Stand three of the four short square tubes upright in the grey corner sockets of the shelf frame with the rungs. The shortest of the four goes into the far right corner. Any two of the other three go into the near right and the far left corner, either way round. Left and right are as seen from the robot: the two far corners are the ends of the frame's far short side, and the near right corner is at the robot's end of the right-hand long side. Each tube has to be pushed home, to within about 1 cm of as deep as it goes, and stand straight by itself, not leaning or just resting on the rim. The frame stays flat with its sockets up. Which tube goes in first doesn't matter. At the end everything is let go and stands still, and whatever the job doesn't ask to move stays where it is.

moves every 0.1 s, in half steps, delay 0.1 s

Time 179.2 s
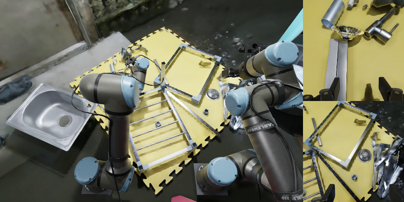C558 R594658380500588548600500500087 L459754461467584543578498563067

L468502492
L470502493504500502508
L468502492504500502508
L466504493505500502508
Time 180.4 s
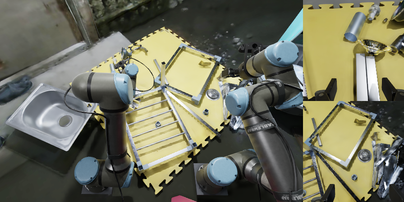C558 R594658380500588548600500500087 L442754458465579550578495563075

L466504492504500502500
L468506494
L467506501504500502500
L466506502
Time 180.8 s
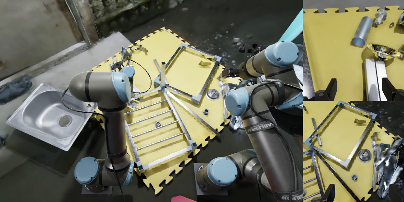C558 R594658380500588548600500500087 L435754458464578552578494563075

L467510501504500500500
L472510499
L478510505
L481510509
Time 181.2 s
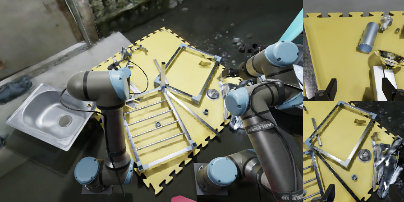C558 R594658380500588548600500500087 L430755458464576554578492562075

L481512513
L484512511
L486510511
L487508510
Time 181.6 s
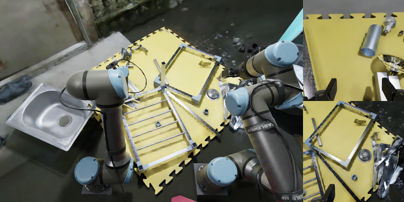C558 R594658380500588548600500500087 L428756460464576554578492562075

L488508508
L489508506
L490508507
L490506507
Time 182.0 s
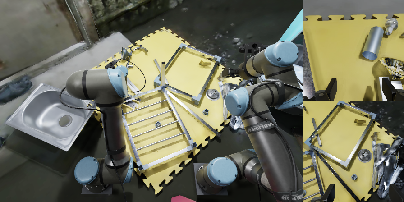C558 R594658380500588548600500500087 L426756462464576554578492562075

L492506508
L491508505
L491508505
L492508503
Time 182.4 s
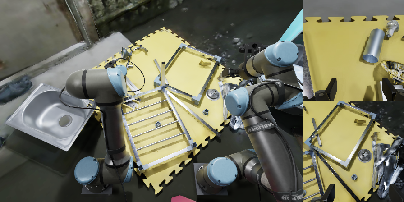C558 R594658380500588548600500500087 L424757463464576554578492562075

L494506504
L495508502
L495506502
L495506502
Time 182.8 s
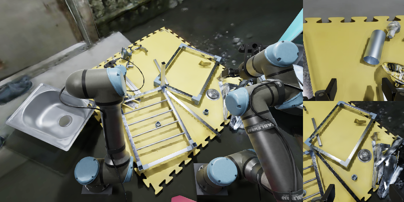C558 R594658380500588548600500500087 L424757464464576554578492562075

L496506505
L494508504
L495508502
L495508502
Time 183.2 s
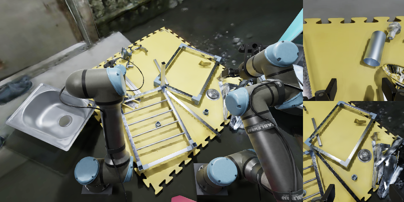C558 R594658380500588548600500500087 L423757465464576554578492562075

L497506503
L494506504
L495506502
L495506502
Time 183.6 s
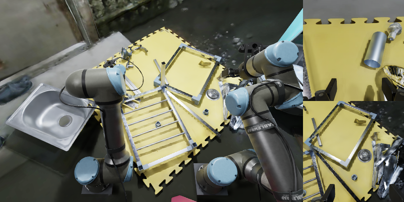C558 R594658380500588548600500500087 L422757465464576554578492562075

L498506499
L498506499
L499506497
L499506497
L498506499
L498504499
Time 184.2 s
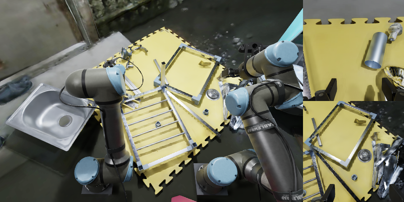C558 R594658380500588548600500500087 L422757466464576554578492562075

L500502500
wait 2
L500500500
L499502502
L498504504
L498506504
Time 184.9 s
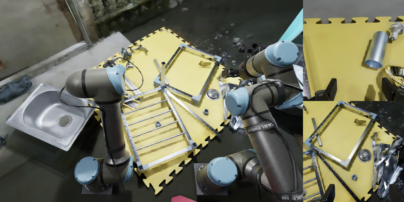C558 R594658380500588548600500500087 L422758466464577553578493562075

L498504504
L498504504
L498504505
L498506505
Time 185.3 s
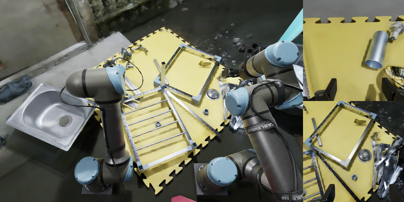C558 R594658380500588548600500500087 L422759466464577553578493562075

L498504505
L498504504
L497504503
L497506503
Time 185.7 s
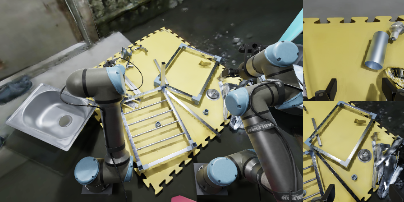C558 R594658380500588548600500500087 L421759467464577554578493562075

L496506505
L498504504
L498504504
L498504504
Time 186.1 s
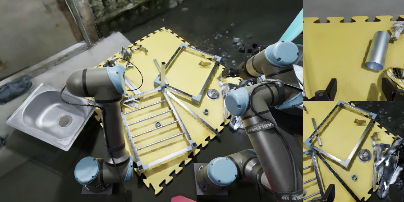C558 R594658380500588548600500500087 L421760467464577553578493562075

L498506505
L498506504
L498506504
L498504504
